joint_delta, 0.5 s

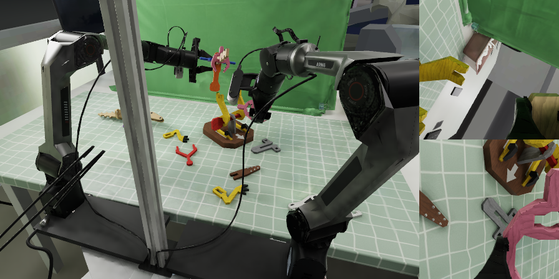R joints 34 74 -57 -13 43 -55, 300 -137 202, 57 19 -80, 81 3 58, 65. L joints -12 107 -84 -89 40 -13, 491 50 255, 58 -76 -28, 47 3 88, 24. Camera -390 -207 531, 81 25 -54, 29 -96 0

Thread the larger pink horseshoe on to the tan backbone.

R560455438438474528459 L500500500500500500476
